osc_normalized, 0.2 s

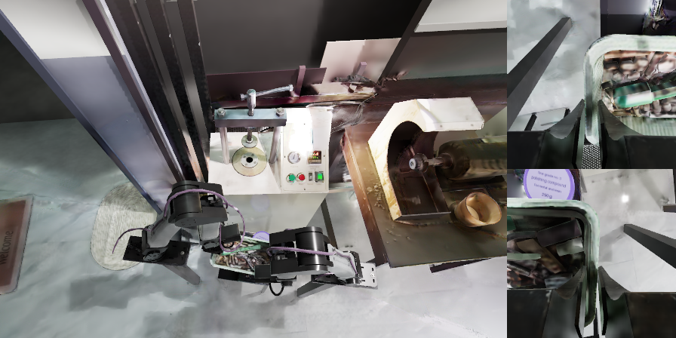R 39 -121 -158, 54 -2 -84, -5 -100 -1, 12. L 61 146 -161, 22 3 -98, -8 -100 -5, 13. Camera -165 -10 936, 48 3 -88, 11 -99 2

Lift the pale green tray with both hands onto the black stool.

[-0.029, 0.015, -0.177, -0.001, -0.006, -0.011, 1.00, -0.021, 0.018, -0.175, 0.003, 0.003, -0.010, 0.99]
